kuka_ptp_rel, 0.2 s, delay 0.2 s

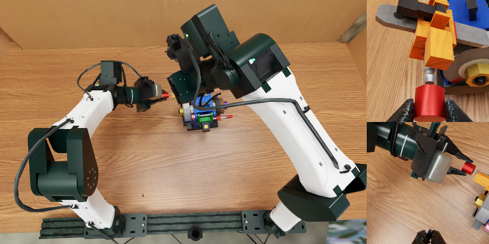R joints 37 108 127 -77 -15 9, 328 47 337, 27 51 -82, 58 -77 -29, 0. L joints -2 111 72 -24 59 74, 413 98 145, 22 -86 -46, -96 -11 -25, 20. Camera 62 39 785, 37 -2 -93, -3 -100 1

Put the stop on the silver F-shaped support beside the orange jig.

L: PTP_REL {A1 -0.23, A2 -0.11, A3 -0.15, A4 0.35, A5 -0.11, A6 -0.41}
L: GRIP(0.0)
